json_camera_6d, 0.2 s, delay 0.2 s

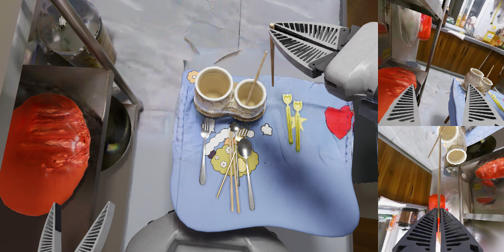R 142 -148 499, -62 -50 61, -68 73 -8, 5. L -211 163 623, 12 -81 57, 93 -11 -35, 119. Camera 857, -7 -22 -97
{"right": {"position": [0.142, -0.148, 0.499], "rotation": [0.403, 0.463, 0.789, -0.676, 0.732, -0.085], "gripper": 0.005}, "left": {"position": [-0.211, 0.163, 0.623], "rotation": [-0.347, -0.573, -0.742, 0.930, -0.109, -0.351], "gripper": 0.119}}

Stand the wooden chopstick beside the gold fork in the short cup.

{"right": {"position": [0.150, -0.157, 0.534], "rotation": [0.176, 0.567, 0.805, -0.709, 0.640, -0.296], "gripper": 0.000}, "left": {"position": [-0.211, 0.163, 0.623], "rotation": [-0.347, -0.573, -0.742, 0.930, -0.109, -0.351], "gripper": 0.119}}
